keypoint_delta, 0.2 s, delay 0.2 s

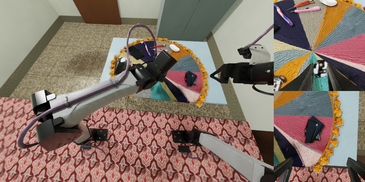R 368 288 179, 1 89 46, 100 1 -4, 88. L 115 375 275, 37 65 67, 90 -7 -42, 22. Camera 459, -2 93 36, 100 2 0

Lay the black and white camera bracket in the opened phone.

R500500500495500500504500500 L439497503456503525458503503
